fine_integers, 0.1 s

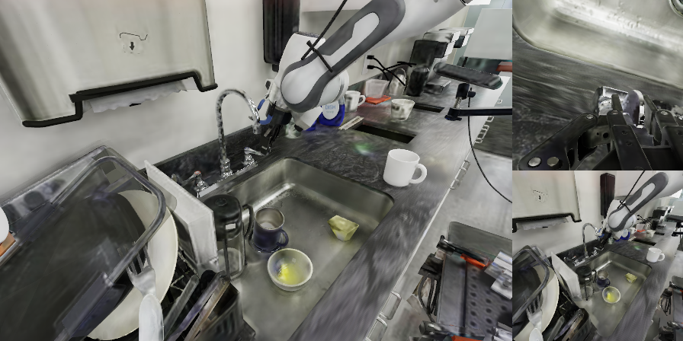R 723 -57 86, 34 5 -94, -17 99 -1, 24. Camera 313 523 453, 52 -67 -53, -80 -60 -4
72311,-5690,8645,-2357,27864,278,2382

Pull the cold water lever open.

72535,-7145,8668,-4356,27610,-339,2418
